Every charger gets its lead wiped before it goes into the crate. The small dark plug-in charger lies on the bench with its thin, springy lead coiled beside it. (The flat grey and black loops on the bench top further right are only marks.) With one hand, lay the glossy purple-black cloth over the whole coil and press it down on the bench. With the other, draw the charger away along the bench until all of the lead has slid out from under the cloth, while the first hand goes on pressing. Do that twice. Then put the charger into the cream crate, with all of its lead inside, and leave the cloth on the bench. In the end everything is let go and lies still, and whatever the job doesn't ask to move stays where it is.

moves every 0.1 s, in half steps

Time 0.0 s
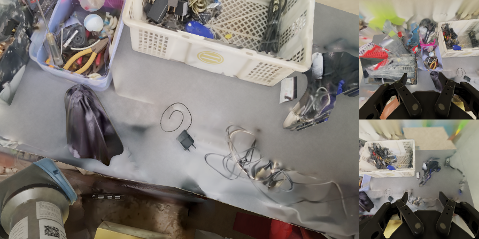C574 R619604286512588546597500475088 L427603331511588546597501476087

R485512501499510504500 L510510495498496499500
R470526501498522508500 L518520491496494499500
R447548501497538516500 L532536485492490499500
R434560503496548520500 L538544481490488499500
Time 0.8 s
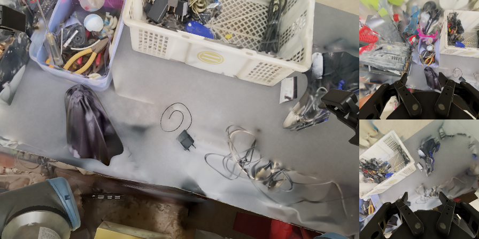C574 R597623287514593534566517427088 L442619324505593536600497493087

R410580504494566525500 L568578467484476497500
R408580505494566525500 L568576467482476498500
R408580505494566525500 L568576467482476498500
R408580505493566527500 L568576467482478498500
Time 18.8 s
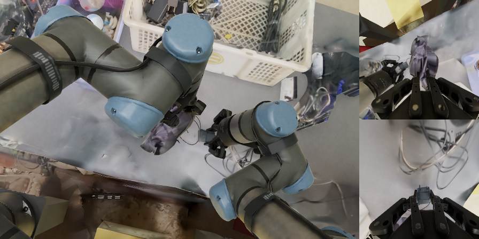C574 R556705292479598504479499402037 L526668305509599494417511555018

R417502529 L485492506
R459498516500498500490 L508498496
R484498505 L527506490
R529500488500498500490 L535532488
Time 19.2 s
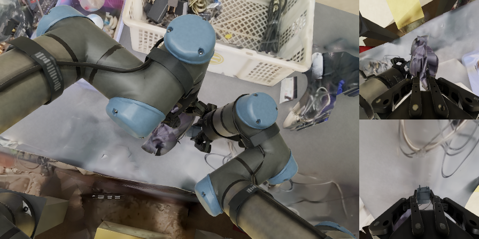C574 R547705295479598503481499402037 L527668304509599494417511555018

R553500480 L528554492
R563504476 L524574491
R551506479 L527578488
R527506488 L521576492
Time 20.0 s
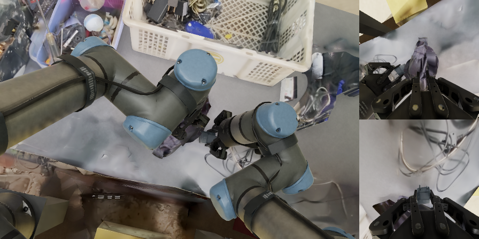C574 R557706291479598503481499402037 L534690302509599495417511555018

L497514495
R500500500 L500500500500500500490
hold
L500492500
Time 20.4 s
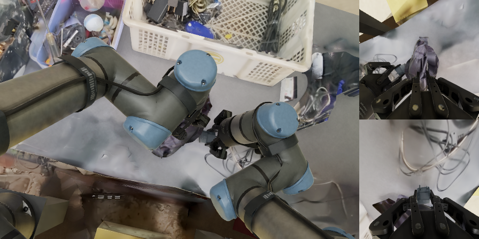C574 R557706291479598504481500402037 L534690303510599495417511555018

L500490500
L500490500
L501494503
hold
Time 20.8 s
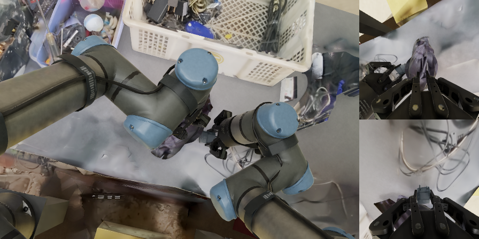C574 R557706291479598504481500402037 L534689302509599495417511555018

hold
hold
hold
hold
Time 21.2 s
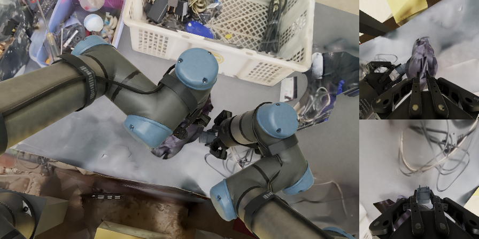C574 R557706291479598504481500402037 L534688302509599495417511555018

hold
hold
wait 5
L498500499
L496500501
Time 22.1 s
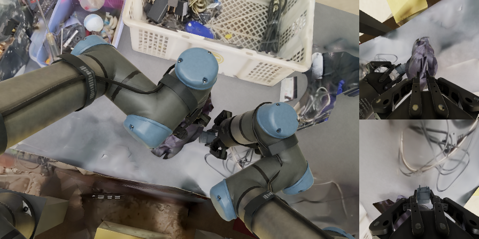C574 R557706291479598504481500402037 L534688303510599495417511555018

L493500502
L494502500
L494502500
L494502500
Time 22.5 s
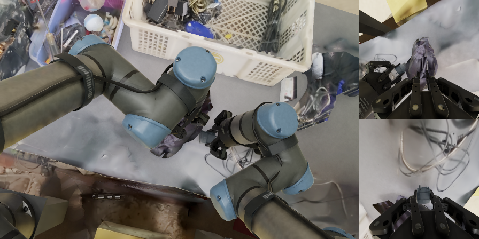C574 R557706291479598504481500402037 L533688303510599495417511555018

L494502500
L494504498
L496506499
L496506501
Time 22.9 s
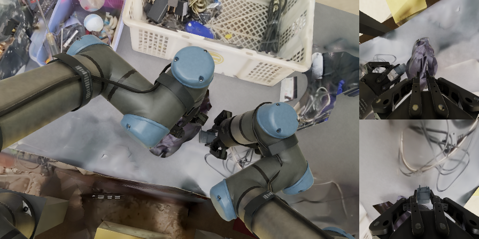C574 R557706291479598504481500402037 L532688303510599495417511555018

L496506501
L496506499
L498506499
L498508499
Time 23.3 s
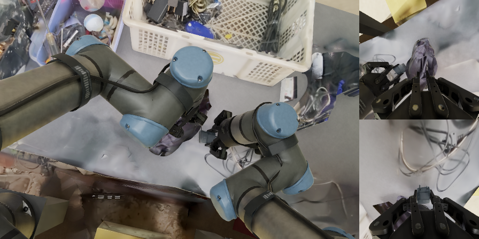C574 R557706291479598504481500402037 L532689304510599495417511555018

L499510497
L499508497
L499506497
L499504497
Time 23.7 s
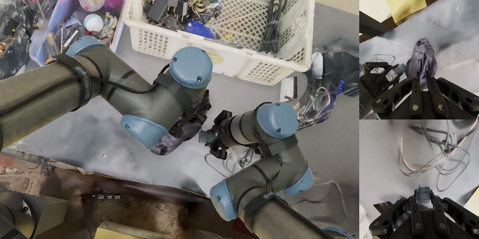C574 R557706291479598504481500402037 L532689304510599495417511555018

L499504497
L499504497
hold
hold
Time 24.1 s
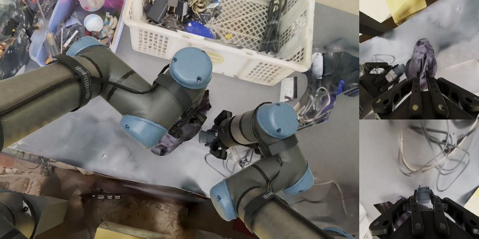C574 R557706291479598504481500402037 L532690303510599495417511555018

L500504500
L500504500
L501506498
L499504497
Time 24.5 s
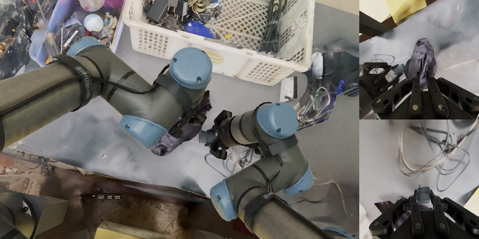C574 R557706291479598504481500402037 L532690304510599495417511555018

hold
hold
hold
L500502500
hold
hold
L500502500
hold
hold
hold
L501502498
L501502498
L500504500
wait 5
L499504497
L499504497
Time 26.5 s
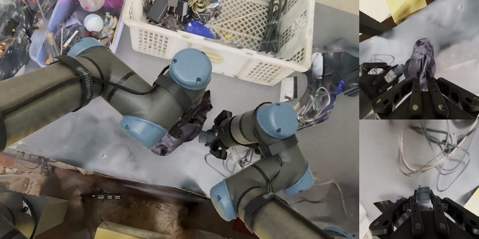C574 R557706291479598504481500402037 L532691304510599495417511555018

L499504497
hold
hold
R519498494
R539498485500502500490
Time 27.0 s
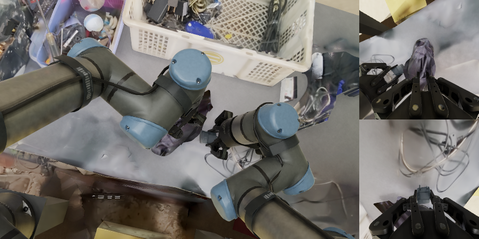C574 R559706291479598504481500402037 L532691304510599495417511555018

R570498473500504500490
R585500467500506500490
R606500459 L498504499
R614500455498506499490 L498504499
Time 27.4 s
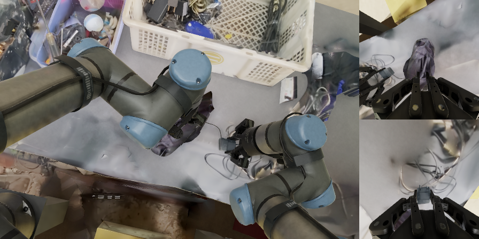C574 R575706284479598504478500402037 L532691303510599495417511555018

R620498455500506500490 L498504499
R620498455500508500490
R621500453500506500490
R621500453500506500490
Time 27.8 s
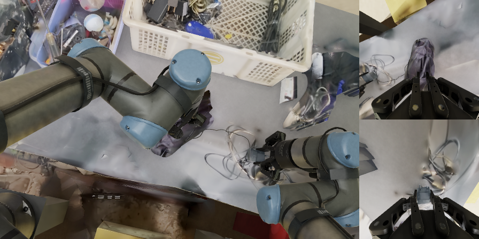C574 R597706276479598505474499404037 L532691303510599495417511555018

R620500455500506500490 L498504499
R620498455501506498490
R619496457501506498490
R620498455500506500490
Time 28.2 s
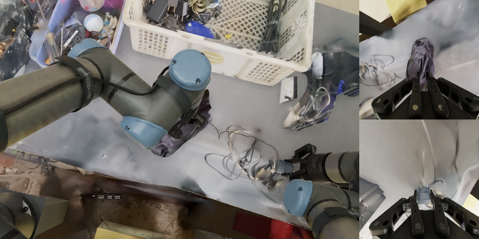C574 R619706268480598506470500405037 L532692303510599495417511555018

R619498457500506500490
R617500456500506500490
R603500462500506500490 L498504499
R593500465 L498504499
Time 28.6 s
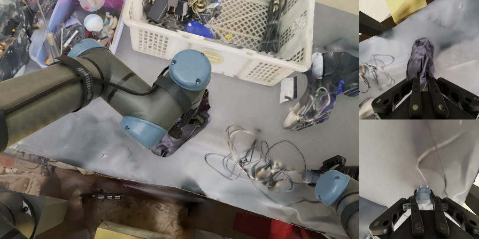C574 R640706260480598507466500406037 L532692303510599495417511555018

R567500476500504500490
R550498483
R524500491
R511498497 L498504499
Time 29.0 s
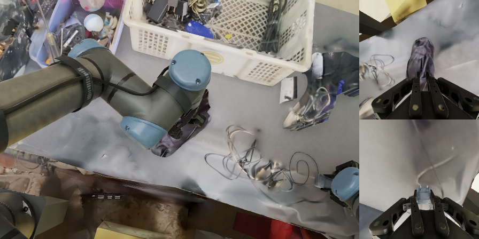C574 R648706257481598507465500406037 L532692303510599495417511555018

L498504499
L498504499
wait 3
L499502497
L499502497
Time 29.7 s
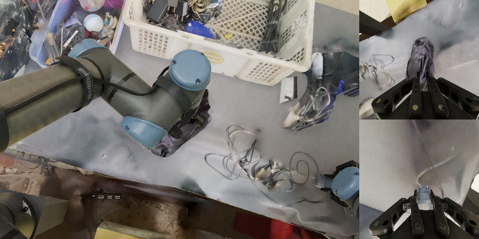C574 R648706257481598507465500406038 L532692304510599495417511555018

R493478502 L498502499499500502540
R485454506 L496500499499500502540
R473414510 L496498499499500502540
R468390515 L500492500500500500532
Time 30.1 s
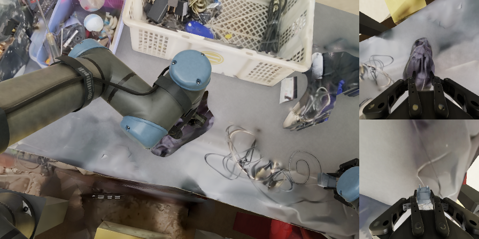C574 R645696258481598507465499406038 L531692303509599495417510555048

R457368522500506500490 L499470502500500500518
R453364529500508500490 L497450503500500500505
R444364543502510501490 L494420506
R441368552502510501490 L489406507
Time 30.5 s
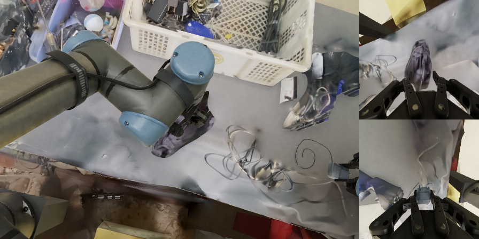C574 R636672264481598508461500408038 L530683303509599494417510555059

R437376564500514500490 L473396506
R435382569499516502490 L455400502
R433386575499520502490 L429414500
R431386576501524503490 L415426497
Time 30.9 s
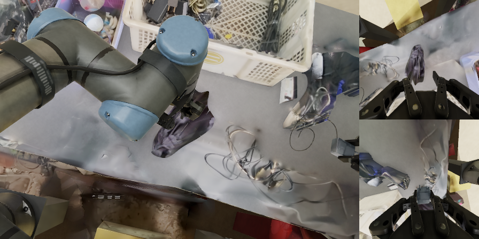C574 R624650277481598510451499413038 L521666304509599494417510555059

R431394587500528500490 L399438494
R435402595500528500490 L398442492
R438420612499530502490 L402446491
R440430619499530502490 L408448491
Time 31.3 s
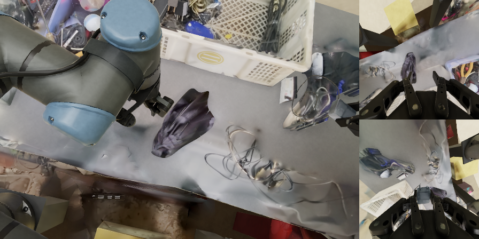C574 R612632295483598513436499423038 L503656302509599495417510555059

R444452631499530502490 L429460493
R449462637499530502490 L446470497
R454480645499530502490 L475486498
R456486648499532502490 L490492499
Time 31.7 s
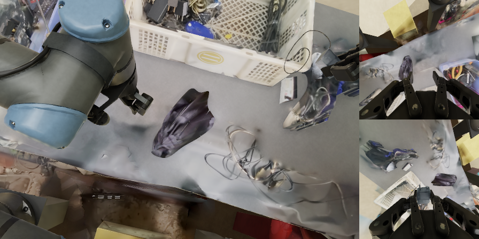C574 R603626320484597516422498437038 L494651301509599495417510555059

R458496648499532502490
R460500649501532503490
R464512648501530503490
R466524647499528502490
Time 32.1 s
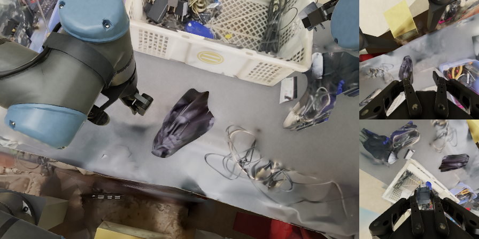C574 R596626347486597519411497454038 L494651301509599495417510555059

R472546642499528502490
R475558639499526502490
R481580628500520500490
R484590619500514500490
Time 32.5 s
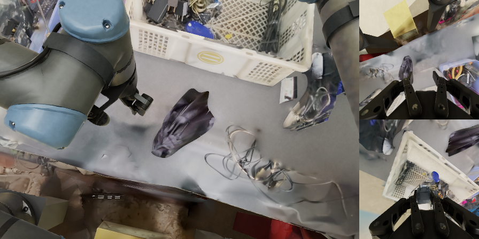C574 R591637372489597521406496467038 L494651301509599495417510555059

R490608596500510500490
R492616575499510502490
R494624544499508502490
R495628528500506500490
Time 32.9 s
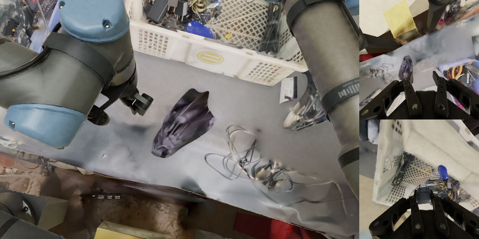C574 R590658385489597522404496473038 L494651301509599495417510555059

R496630511
R498628508
R497622501
R497614501
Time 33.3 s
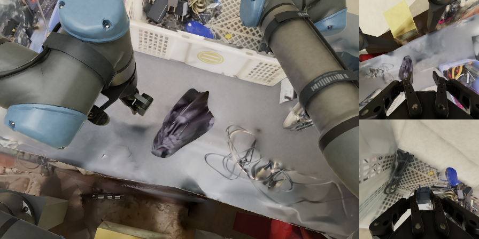C574 R590680386490597522404496474038 L494651301509599495417510555059

R498606499
R500604500
R501594498
R501588498
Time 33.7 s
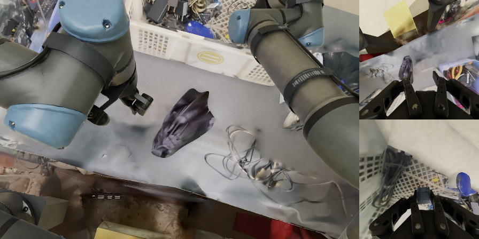C574 R589697387490597522404496474038 L494651301509599495417510555059

R501566498
R501550498
R501524498
R501512498
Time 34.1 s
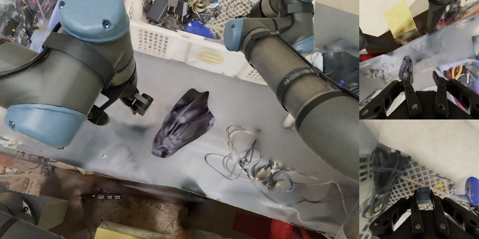C574 R589704387490597522404496474038 L494651301509599495417510555059

R501504498
R501504498
R501504498
R501504498
R501504498
hold
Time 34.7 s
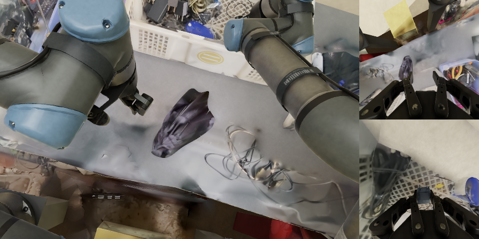C574 R589705386490597522404496474038 L494651301509599495417510555059

hold
hold
hold
R500500500500500500527
R500498500500500500527
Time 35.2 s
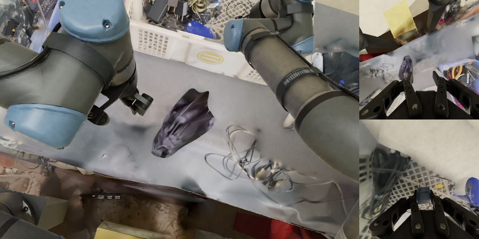C574 R589705386490597522404496474040 L494651301509599495417510555059

R501480496500500500527
R503464490500500500521
R506422489500500500509
R506394489
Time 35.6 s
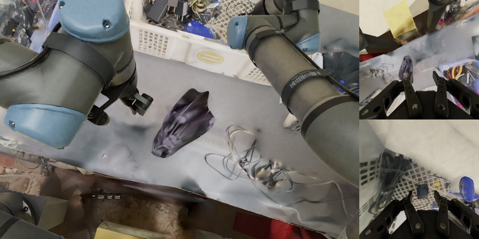C574 R590700385490597521404496474064 L494651301509599495417510555059

R504354493
R504338495
R504326495
R504328493
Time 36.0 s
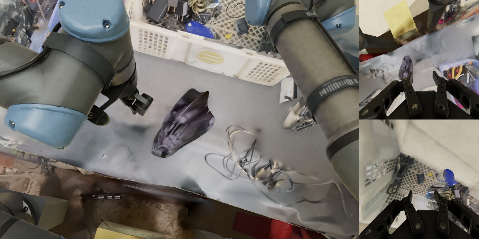C574 R591669383490597521404496474064 L494651301509599495417510555059

R508342482
R513356473
R513394473
R511420480
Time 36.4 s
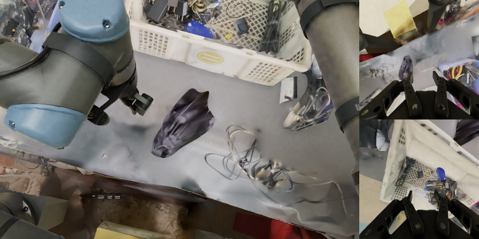C574 R592647379490597521404496474064 L494651301509599495417510555059

R506460489
R504478495
R500494500
R500494500
R500494500
R500494500
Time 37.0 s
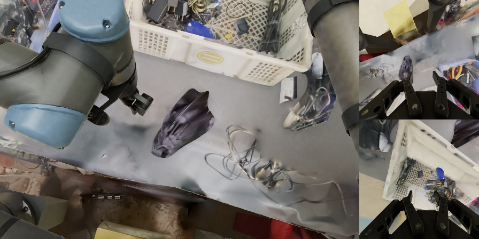C574 R593643378490597521404496474064 L494651301509599495417510555059

hold
hold
hold
hold
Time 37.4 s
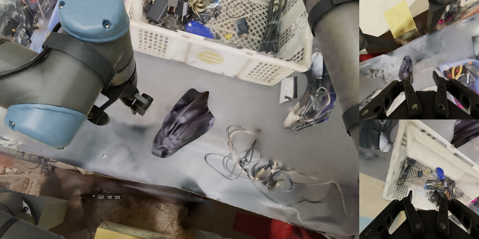C574 R593642378490597522404496474064 L494651301509599495417510555059

hold
hold
hold
hold
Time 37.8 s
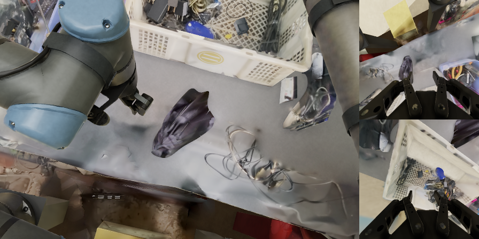C574 R593642378490597522404496474064 L494651301509599495417510555059

hold
hold
hold
hold
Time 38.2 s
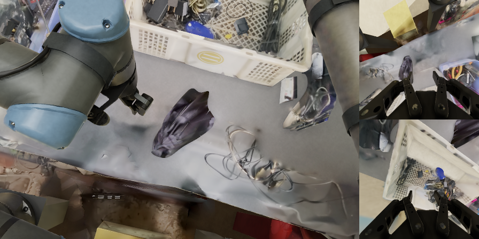C574 R593642378490597522404496474064 L494651301509599495417510555059

done
